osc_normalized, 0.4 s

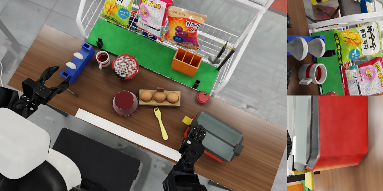R 393 -445 131, 77 -10 -63, 14 99 1, 0. L 387 172 147, 89 -13 -43, -18 -98 -7, 59. Camera 175 -279 1249, 22 9 -97, 39 -92 0

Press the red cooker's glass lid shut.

[0.006, 0.003, -0.087, 0.000, 0.000, 0.000, 1.00, 0.000, 0.000, 0.000, 0.000, 0.000, 0.000, -0.32]
